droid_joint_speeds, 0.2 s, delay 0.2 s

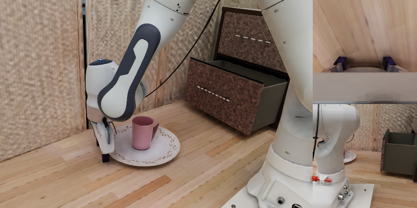R joints 26 36 4 -124 -6 159 9, 465 287 16, -2 -2 -100, 95 -30 -1, 79. Camera -153 626 505, 68 -62 -41, -64 -76 9

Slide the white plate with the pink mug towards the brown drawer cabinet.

[-0.26, -0.15, 0.02, -0.33, 0.01, 0.16, -0.21, 0.00]
